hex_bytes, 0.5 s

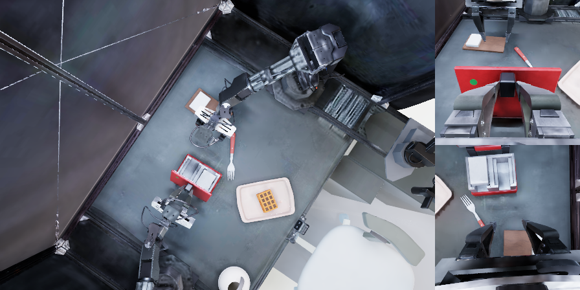R -38 1085 113, -28 87 -42, -83 0 56, 62. L -111 1018 -86, 44 49 75, 86 -1 -50, 22. Camera 1182, -1 100 7, 100 1 0

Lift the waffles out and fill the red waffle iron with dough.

611A457607CE85E8360007FA800804800800800FFF
